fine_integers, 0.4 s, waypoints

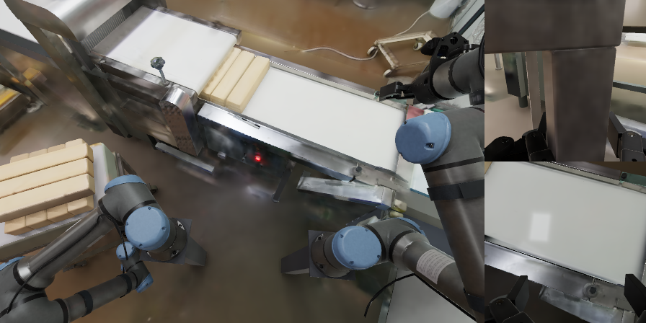R 368 -371 427, 49 0 -87, -1 -100 -1, 88. L 197 611 -365, 97 20 -14, 20 -98 0, 53. Camera -119 29 920, 46 2 -89, 9 -100 2
36847,-37095,42677,-30337,230,-8031,8752,19750,61149,-36465,-22611,-2298,-19697,5322

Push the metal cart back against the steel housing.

36848,-37099,42677,-30338,231,-8032,8760,18670,60937,-36134,-22613,-2302,-19701,8748
